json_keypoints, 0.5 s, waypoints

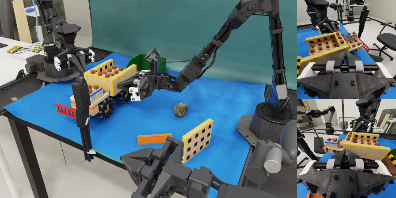R -133 22 134, -24 96 -14, 97 25 0, 0. L -130 188 147, -39 -86 -33, -91 41 0, 0. Camera -777 -448 546, 75 42 -51, 49 -87 0
{"right": {"points": [-104.0, -93.3, 150.8, -142.8, 19.5, 134.2, -123.4, 24.4, 134.2]}, "left": {"points": [-84.1, 291.2, 186.6, -139.6, 191.9, 147.0, -121.3, 183.7, 147.0]}}

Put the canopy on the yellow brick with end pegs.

{"right": {"points": [-104.8, -105.9, 153.6, -144.9, 6.5, 137.2, -125.6, 11.6, 137.3]}, "left": {"points": [-83.2, 302.7, 183.4, -139.8, 204.9, 141.8, -121.7, 196.4, 141.9]}}
